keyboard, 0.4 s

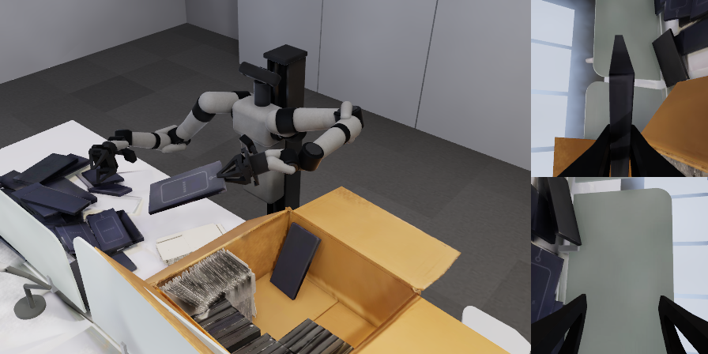R -558 1023 1515, -12 16 -98, -12 -98 -14, 58. L -121 862 1264, -94 32 -9, 28 92 29, 14. Base. Camera 1263, 0 56 83, 100 0 0

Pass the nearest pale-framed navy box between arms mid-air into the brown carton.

R> a31 f27 w40 k2 e2 j2 z2 L> d54 r16 s15 i1 q4 l7 x5
